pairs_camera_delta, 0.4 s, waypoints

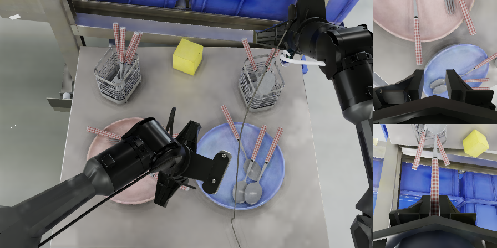R 187 -180 745, -15 -35 93, -99 8 -13, 11. L 1 92 779, 23 28 93, 40 -90 17, 32. Camera 860, 3 -44 -90

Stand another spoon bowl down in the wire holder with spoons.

R: position x=+2 y=-19 z=-25 rotation rx=+6.4 ry=+1.0 rz=-1.9 grip=-11 | L: position x=-14 y=+21 z=+11 rotation rx=-4.7 ry=-4.7 rz=+2.6 grip=-1
